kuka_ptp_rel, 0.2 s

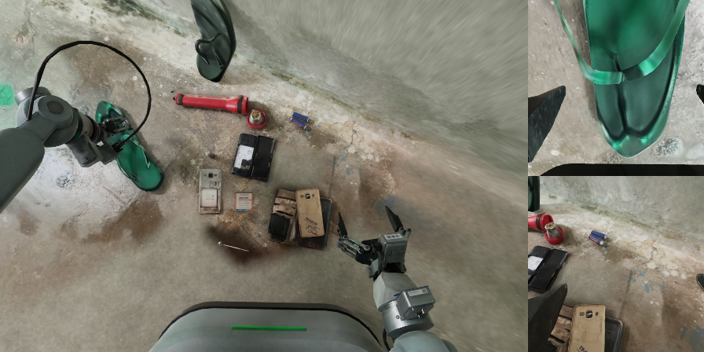R joints -115 74 27 123 11 -13 3, 293 -201 236, 80 12 -58, 14 -99 -2, 101. L joints 20 -43 44 -55 57 -33 39, 489 433 61, 12 6 -99, -52 86 -1, 101. Camera 294 -2 908, 11 2 -99, 1 -100 -2

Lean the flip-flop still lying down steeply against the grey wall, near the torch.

L: PTP_REL {A1 0.10, A2 -1.78, A3 0.48, A4 3.37, A5 1.22, A6 -0.15, A7 -2.07}
